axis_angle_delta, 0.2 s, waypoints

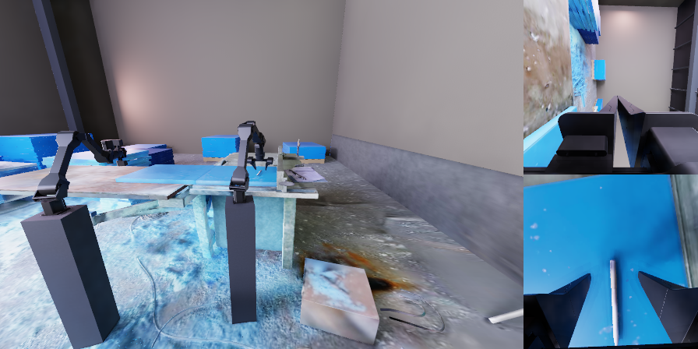R 427 -568 50, 32 -12 -94, -35 -94 0, 71. L 634 420 171, 100 2 3, -3 1 100, 0. Camera -842 -387 378, 95 -14 -28, -15 -99 0

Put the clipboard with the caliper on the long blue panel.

right position: 0.0 0.0 1.5; rotation: -0.15 -0.99 0.00 0.4; gripper: 8.5
left rotation: 0.10 -0.33 0.94 0.1
